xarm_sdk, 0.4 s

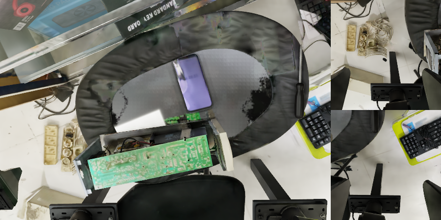R 273 -357 294, 47 0 -88, 0 -100 0, 87. L 272 355 291, 45 0 -89, 1 -100 0, 87. Camera 467 -13 784, -18 7 -98, -5 -100 -6
right.set_servo_cartesian([273.0, -356.8, 293.7, 179.9, -27.8, -0.2])
right.set_gripper_position(850)
left.set_servo_cartesian([272.2, 354.5, 291.3, 179.8, -26.9, 0.4])
left.set_gripper_position(850)

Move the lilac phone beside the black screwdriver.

right.set_servo_cartesian([287.0, -319.2, 279.0, 180.0, -27.6, 1.5])
